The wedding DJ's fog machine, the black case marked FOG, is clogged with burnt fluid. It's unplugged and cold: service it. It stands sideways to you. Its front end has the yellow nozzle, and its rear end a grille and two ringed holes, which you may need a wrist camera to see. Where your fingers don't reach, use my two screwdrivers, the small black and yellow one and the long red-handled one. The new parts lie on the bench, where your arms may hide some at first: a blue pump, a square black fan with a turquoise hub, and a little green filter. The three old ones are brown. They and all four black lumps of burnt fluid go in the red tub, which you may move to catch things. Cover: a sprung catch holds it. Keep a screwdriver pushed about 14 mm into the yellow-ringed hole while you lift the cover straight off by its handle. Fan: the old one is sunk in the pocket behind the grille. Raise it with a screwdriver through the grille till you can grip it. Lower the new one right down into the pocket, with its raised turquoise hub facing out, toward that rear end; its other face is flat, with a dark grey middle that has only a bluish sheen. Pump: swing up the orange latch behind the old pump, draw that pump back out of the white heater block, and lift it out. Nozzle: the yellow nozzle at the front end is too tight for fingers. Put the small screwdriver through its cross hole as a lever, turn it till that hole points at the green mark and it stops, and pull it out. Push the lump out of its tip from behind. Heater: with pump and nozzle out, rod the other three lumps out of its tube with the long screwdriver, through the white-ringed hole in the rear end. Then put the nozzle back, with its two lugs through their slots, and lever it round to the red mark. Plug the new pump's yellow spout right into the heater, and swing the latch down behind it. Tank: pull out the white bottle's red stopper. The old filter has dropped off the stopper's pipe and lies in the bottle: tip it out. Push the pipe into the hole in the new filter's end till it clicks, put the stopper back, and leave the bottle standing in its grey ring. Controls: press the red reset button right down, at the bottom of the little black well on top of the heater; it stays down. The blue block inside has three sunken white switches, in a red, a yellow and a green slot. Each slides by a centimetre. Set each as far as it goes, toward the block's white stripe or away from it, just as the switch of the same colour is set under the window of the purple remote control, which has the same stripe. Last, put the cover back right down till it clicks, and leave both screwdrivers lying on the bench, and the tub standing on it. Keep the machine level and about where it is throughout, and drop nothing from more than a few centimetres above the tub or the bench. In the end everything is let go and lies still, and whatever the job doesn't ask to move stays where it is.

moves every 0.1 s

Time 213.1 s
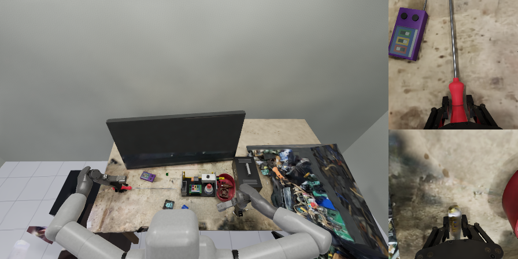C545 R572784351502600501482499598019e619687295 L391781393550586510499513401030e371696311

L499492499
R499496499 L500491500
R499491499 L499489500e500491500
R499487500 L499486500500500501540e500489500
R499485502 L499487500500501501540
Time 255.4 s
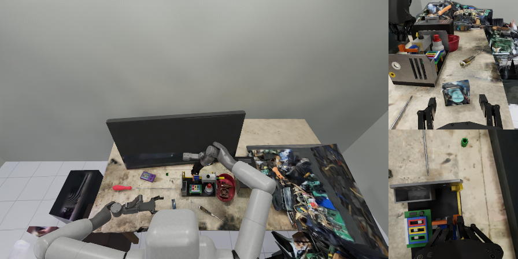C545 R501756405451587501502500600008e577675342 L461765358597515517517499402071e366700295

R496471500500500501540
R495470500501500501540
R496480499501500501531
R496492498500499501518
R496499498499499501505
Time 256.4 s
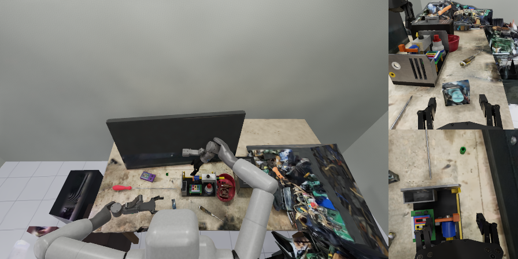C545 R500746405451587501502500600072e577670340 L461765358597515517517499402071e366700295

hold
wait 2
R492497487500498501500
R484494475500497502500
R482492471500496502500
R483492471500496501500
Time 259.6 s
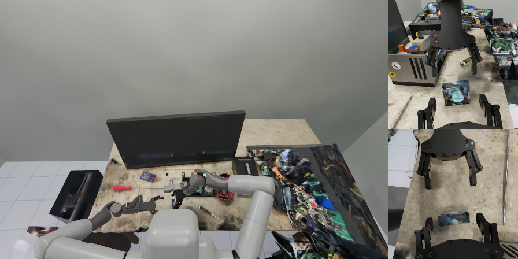C545 R472763360444582490482500598072e580679341 L461765358597515517517499402071e366700295

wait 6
R500505499
R499509499500499500500
R500512499
R500512501
R500512502
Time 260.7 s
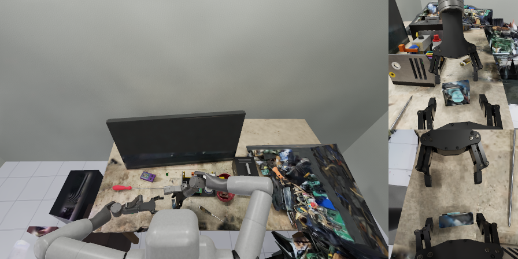C545 R472768359444582489481500598072e579681342 L461765358597515517517499402071e366700295

R500512502
R500510502
R500509502
R500505502501500501460
R500502502501500500460
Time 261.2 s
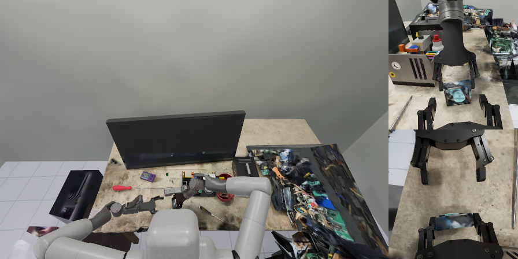C545 R472772359444582490481500598060e578683343 L461765358597515517517499402071e366700295

R501500502500500500460
R501500502500500500460
R501488502500500500460
R500477502500500500460
R499469502
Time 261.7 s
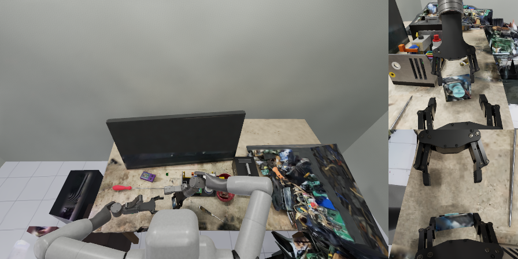C545 R473767360444582489481500598060e579681342 L461765358597515517517499402071e366700295

R499469501
R502467505501501501490
R504465508501502502490
R510460517500504503490
R514456522500505503490
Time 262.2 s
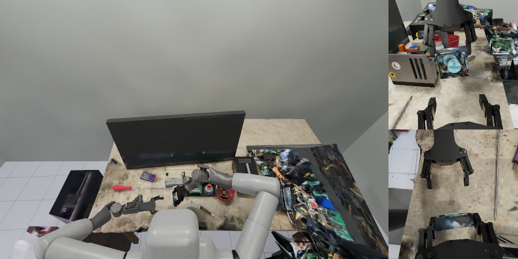C545 R475751363442581490485501599060e584674338 L461765358597515517517499402071e366700295

R517458530501506503490
R518461530501506504490e515495488
R520475532501507504490e515503490
R519486530501507504490
R514494521500505503490
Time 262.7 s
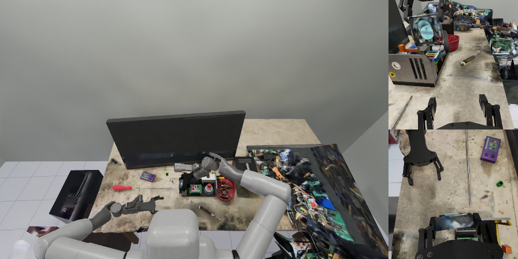C545 R484738376437578497494499600060e590672333 L461765358597515517517499402071e366700295

R511500517500503502490
R510504515500503502490
R509506514499503502490
R508505511
R507504509500502501490
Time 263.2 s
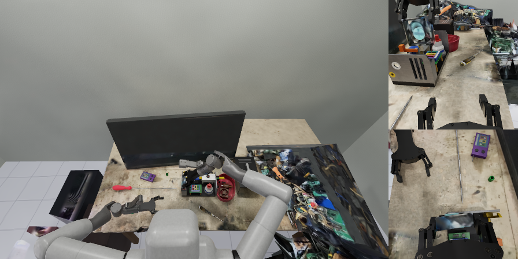C545 R488740383435576499499500600060e592675332 L461765358597515517517499402071e366700295

R505502508
R504502507500502501490
R504502507
R505502507500502501490
R505502507
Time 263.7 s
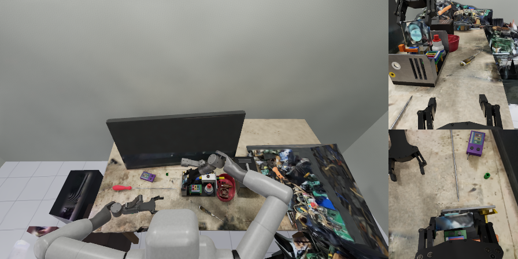C545 R490741386434575501502500600060e593676332 L461765358597515517517499402071e366700295

R503501504
R501499502
R501499501
R501499501
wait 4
R499505502
R497512502
R497516501
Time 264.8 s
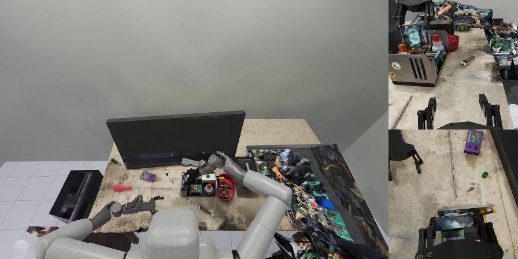C545 R490743387433575502502499600060e593677333 L461765358597515517517499402071e366700295

R497516500
R497514501
R497512500
R498507500
R498506500
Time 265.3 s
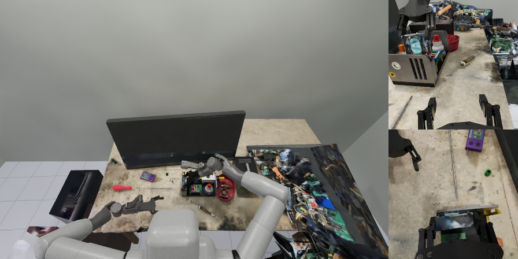C545 R489749387433575501502500600060e591679334 L461765358597515517517499402071e366700295

R498507500
R499507499
R499506500500500499490
R499507500
R499506500
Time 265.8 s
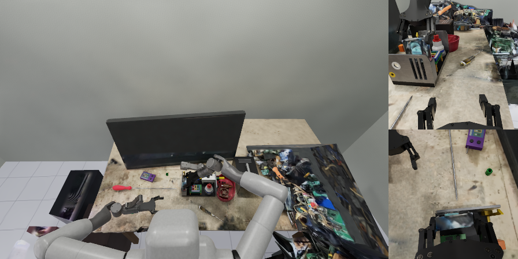C545 R489752387434575502502500600060e591680335 L461765358597515517517499402071e366700295

R500504500
hold
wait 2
R498506499500500497490
R498511499500500495490
R498512499500500495490
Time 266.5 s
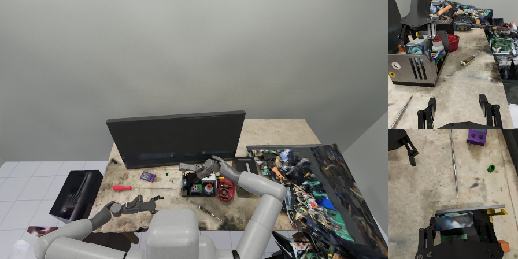C545 R488756387437578502502500600060e589680336 L461765358597515517517499402071e366700295

R499512500500500496490
R499512500500500496490
R499512500500500496490
R499511500
R499512499499500497490
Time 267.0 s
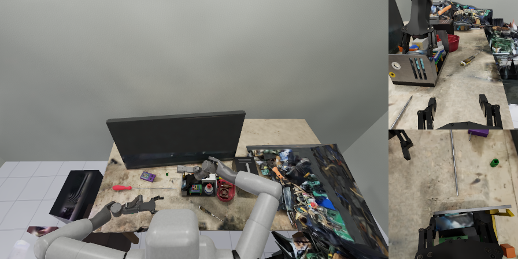C545 R488760387441581502502499600060e586681338 L461765358597515517517499402071e366700295

R500508499
R500502500
R500500500500500500514
R500500500500500500514
R500500499500500500512
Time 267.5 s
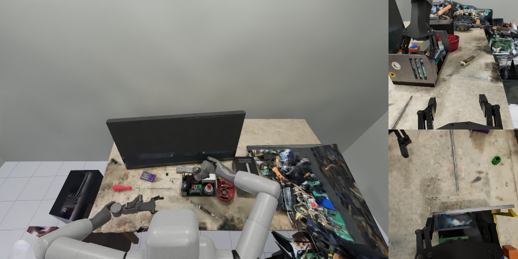C545 R488762387443582501502500600071e585681339 L461765358597515517517499402071e366700295

hold
R502492499
R505483499
R507476500500500500473
R508475499501500501473
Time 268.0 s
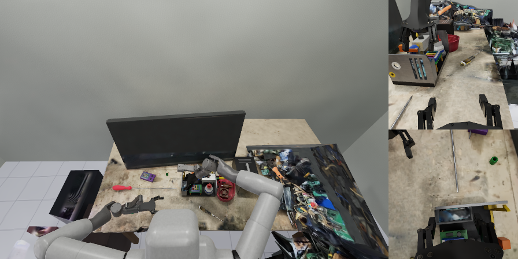C545 R490758387443582501502500600064e587678337 L461765358597515517517499402071e366700295

R510474498501500501481
R513473496
R508482498
R502493500
hold
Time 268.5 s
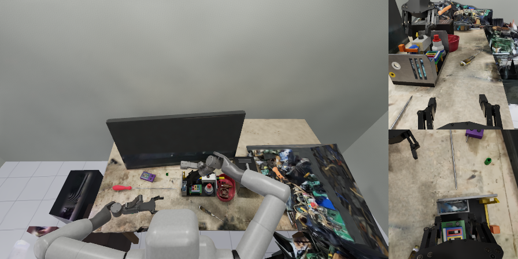C545 R494748386443582502502499600045e591675333 L461765358597515517517499402071e366700295

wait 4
R502497504501507504500
R504495509502514508500
R508495511502516510500
R507495510502515510500
R508495511502516510500
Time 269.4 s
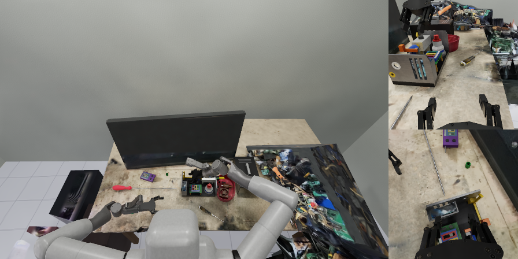C545 R496746391435574518524497597045e599679328 L461765358597515517517499402071e366700295

R507495510502516510500
R509495510503516509500
R510495510503516509500
R512495510504516509500
R514496510504516509500
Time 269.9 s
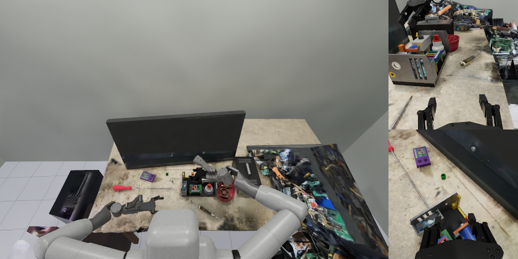C545 R501742398433559545554498584045e607686319 L461765358597515517517499402071e366700295

R516497510504516508500
R518497510505517507500
R520497509505517507500
R522498507505516507500
R525500507506517506500
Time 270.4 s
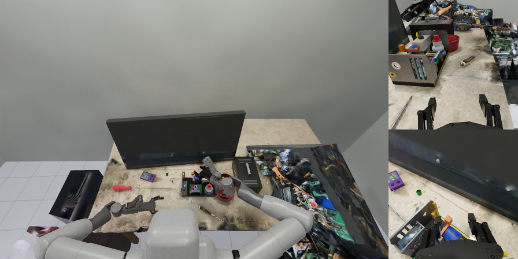C545 R511740404444545569577499564045e612691312 L461765358597515517517499402071e366700295

R526502505506517505500
R527504502505517504500
R529504502506517504500
R531506500506516504500
R533508498506517504500
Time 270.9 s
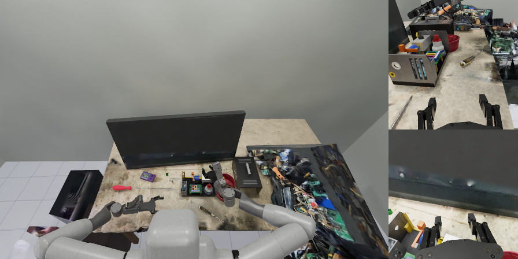C545 R527740406465531589593499537045e615695307 L461765358597515517517499402071e366700295

R535509496506517503500
R535511493506516502500
R523509495503510501500
R521510493503509501500
R526507494505512501500
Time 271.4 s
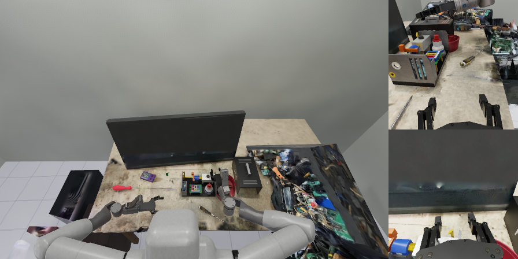C545 R541742404487520597599500514045e615698305 L461765358597515517517499402071e366700295

R526512492503511501500
R519509493503508500500e501509496
R518507495502507500500
R516507496502506501500
R514504498502505500500
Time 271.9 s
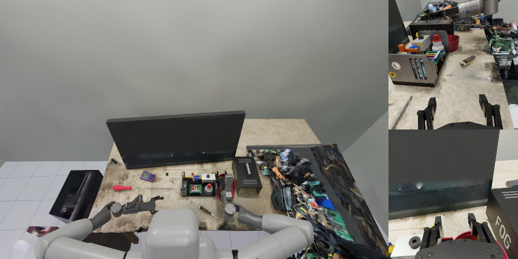C545 R550745401499515599600500501045e615701304 L461765358597515517517499402071e366700295

R511505498501504500500
R509503498501503500500
R508504498501503500500
R509503498501503500500
R508504498501503500500
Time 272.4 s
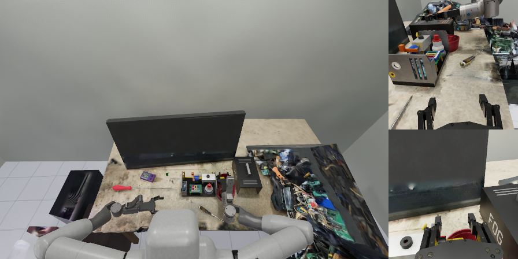C545 R553746400504513599600501496045e615702304 L461765358597515517517499402071e366700295

R507503499501503499500
R504503500
R502502500
R503501500
R502501500
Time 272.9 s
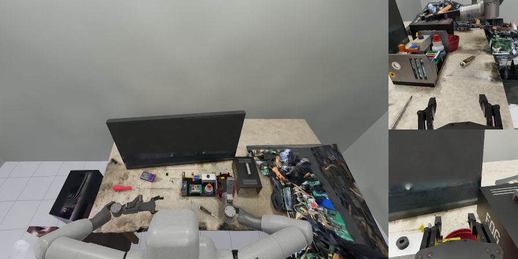C545 R554747400506512599600500494045e615703304 L461765358597515517517499402071e366700295

R502501500
hold
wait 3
L503498506500499500500e501500503
L513491521499497499500e503500512
L528482539498494499500e507499525
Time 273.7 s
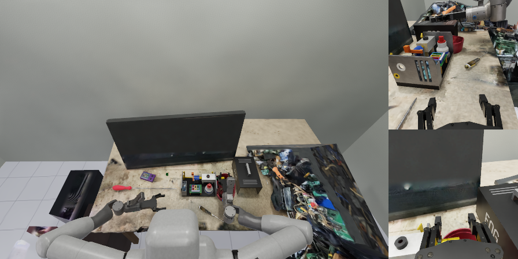C545 R555747400506512599600500494045e615703304 L464763364597515521521497402071e367700300

L542473553498492500500e512497536
L555466557497493501500e518493545
L566462554495493502500e525488551
L573462545495494505500e532482552
L576466530495496509500e537477550
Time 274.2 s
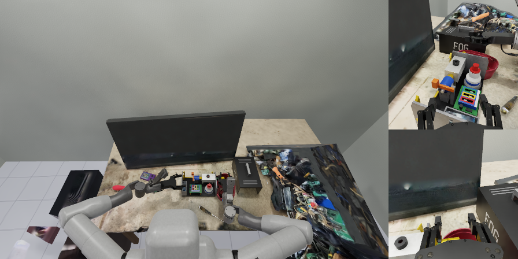C545 R555747400506512599600500494045e615703304 L494748391591524534537489408071e379694322

L575470515495497512500e542472546
L570476499497499514500e545469539
L561484487498501517500e545468532
L549491480499502518500e543470524
L538493478501502515500e537473516
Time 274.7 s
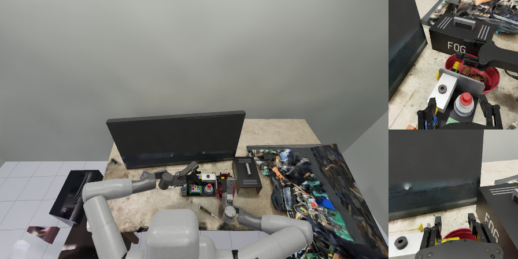C545 R555747400506512599600500494045e615703304 L523741389579551534543494410071e399681339

L526496481502502512500e529479510
L514498487502502508500e518488505
L506498495501501503500e507495502
L502499499
hold
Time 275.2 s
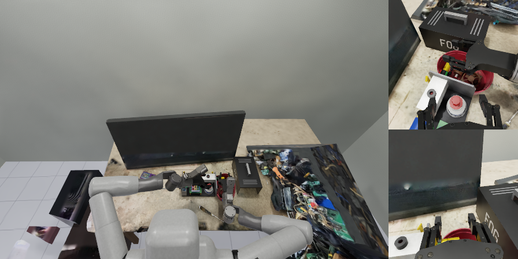C545 R555747400506512599600500494045e615703304 L528741385575557533541499409071e406676341

hold
hold
L501504501500500500460
L502509502500500500460
L502514501500500500472
L502515501500500500491
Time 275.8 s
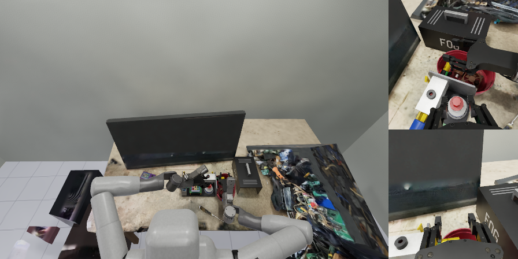C545 R555747400506512599600500494045e615703304 L529744385575557534541500409033e407677342

L502515501
L502515502
L502515501
L502515501
L502515501
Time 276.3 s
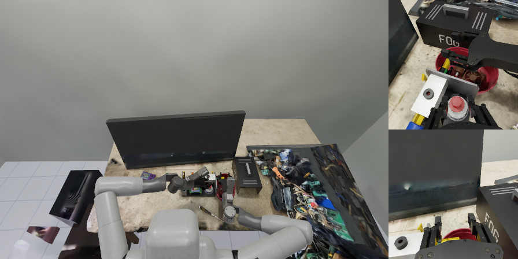C545 R555747400506512599600500494045e615703304 L531750386575557534541500409032e410680344

L502515502
L502514502
L502514501
L503514501
L503514501
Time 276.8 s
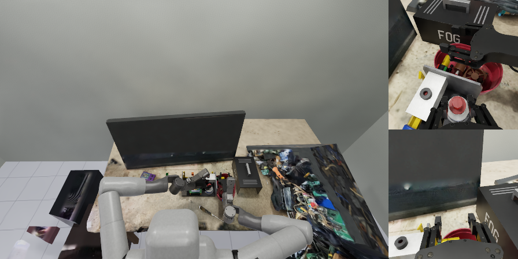C545 R555747400506512599600500494045e615703304 L532756387575557534541500409032e412683345

L503513501
L503513501
L503512501
L503511501
L501507501500500501467
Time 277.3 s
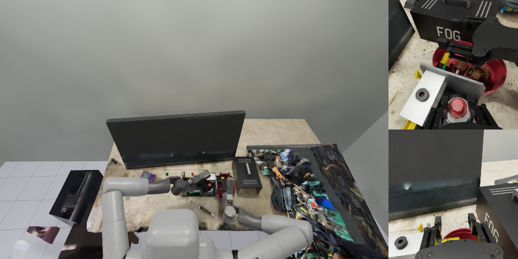C545 R555747400506512599600500494045e615703304 L534760388575557534541500409032e415686347

L500504500500500501467
L499503500500500500480
L499502500500500500482
L499497500500500500482
L499492500500500500482
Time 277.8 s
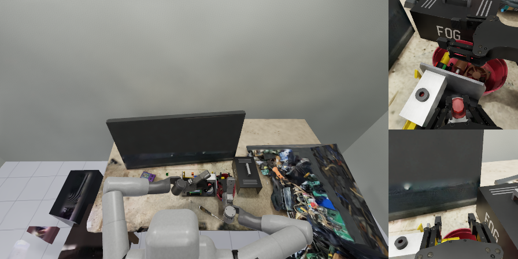C545 R555747400506512599600500494045e615703304 L534761388575557534541500409018e415686347

L499487500
L500485499
L501485499
L501485499
L501484500
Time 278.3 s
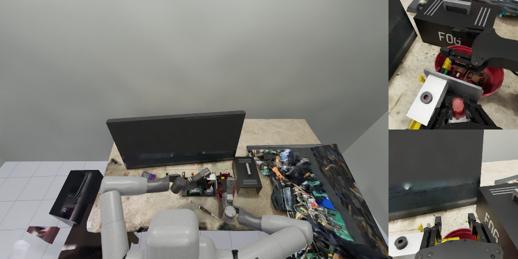C545 R555747400506512599600500494045e615703304 L534754388575557534541500409018e413682346

L501484500
L501485499
L501485499
L501485499
L501484500
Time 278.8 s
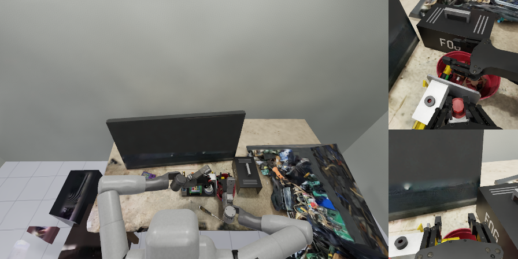C545 R555747400506512599600500494045e615703304 L534748388575557534541500409018e413679345

L500485499
L500485499
L501485499
L501484500
L501490500
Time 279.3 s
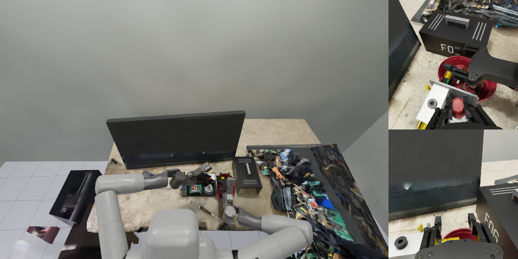C545 R555747400506512599600500494045e615703304 L534741388575557534541500409018e412676343

L501495500
L500499499
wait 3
L496498504e497500499
L483496517501499499490e487501495
L462493535502497498490e475502490
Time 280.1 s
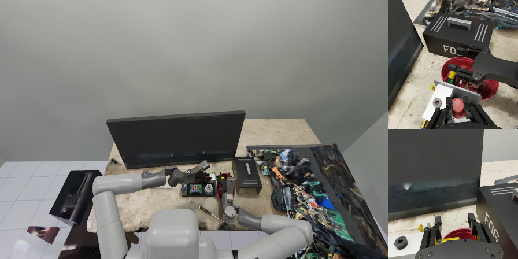C545 R555747400506512599600500494045e615703304 L532739390576556533540500409018e410676343

L441494547502495498490e464504483
L423495552502494499490e458506477
L409499549502494500490e455508472
L399505542501493500490e455509467
L395511530499493501490e458511465
